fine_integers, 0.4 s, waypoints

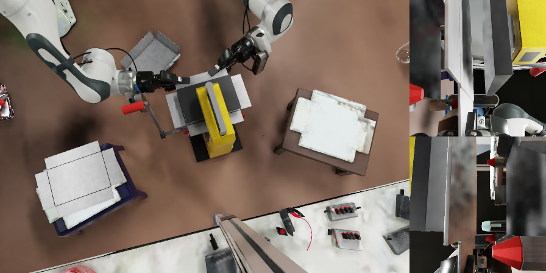R 484 -18 205, 21 98 3, 2 3 -100, 3. L 476 77 205, 44 -90 3, -5 1 100, 3. Camera 872 -43 1078, -20 5 -98, 23 97 0
48440,-1847,20508,-15363,1587,-1789,317,47581,7693,20493,15227,3170,3903,316

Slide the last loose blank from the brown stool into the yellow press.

48886,-1835,19555,-15639,1550,-1838,45,47980,7514,19521,15325,3126,3736,0
